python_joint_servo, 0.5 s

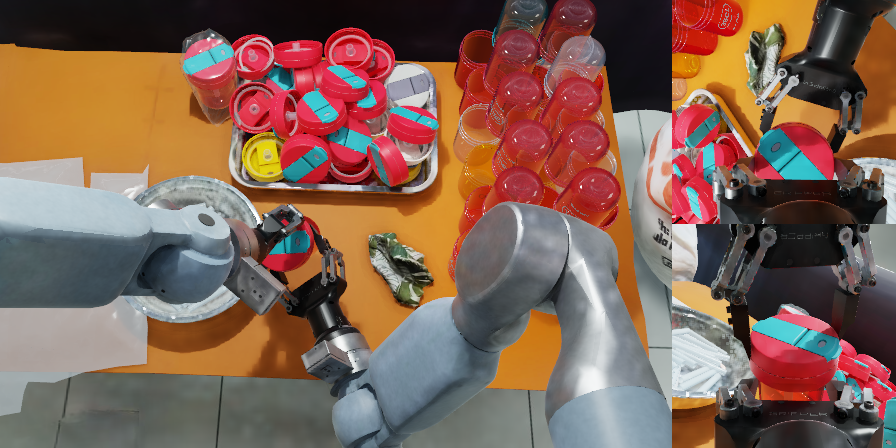R joints -171 -92 56 85 71 33 86, 481 64 109, 90 36 -23, 43 -80 42, 72. L joints -41 -57 110 -107 -14 25 13, 464 73 146, 37 -28 -89, -63 62 -46, 82. Camera 115 2 1086, 37 0 -93, -1 -100 0
right.servo_j([-2.988, -1.605, 0.973, 1.475, 1.246, 0.579, 1.494])
right.gripper.move(0.072)
left.servo_j([-0.719, -0.996, 1.913, -1.876, -0.237, 0.431, 0.227])
left.gripper.move(0.082)

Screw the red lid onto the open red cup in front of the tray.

right.servo_j([-2.994, -1.600, 0.961, 1.468, 1.264, 0.578, 1.495])
right.gripper.move(0.061)
left.servo_j([-0.723, -0.995, 1.910, -1.882, -0.229, 0.424, 0.225])
left.gripper.move(0.100)
